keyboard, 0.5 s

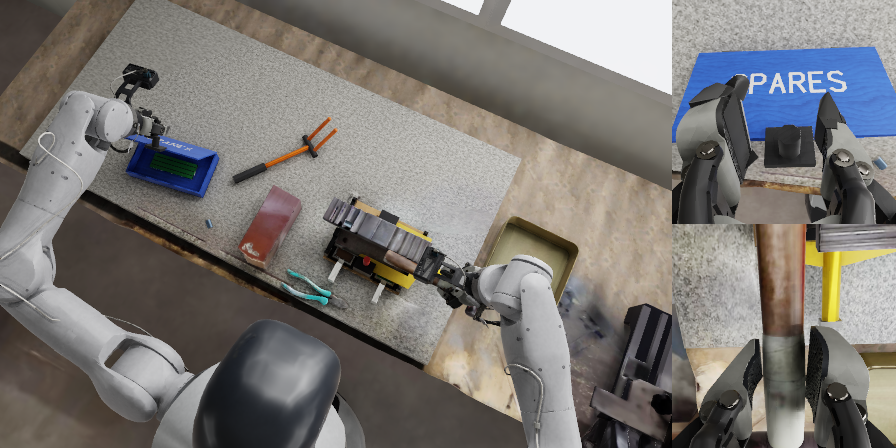R 232 1096 202, -35 91 20, 48 -1 88, 28. L -423 1088 576, 13 91 40, 95 0 -31, 39. Camera 1262, 0 96 29, 100 0 0

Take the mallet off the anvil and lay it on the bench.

R> d72 f54 s59 e5 x28 L> a20 f8 s68 k3 j1 z17
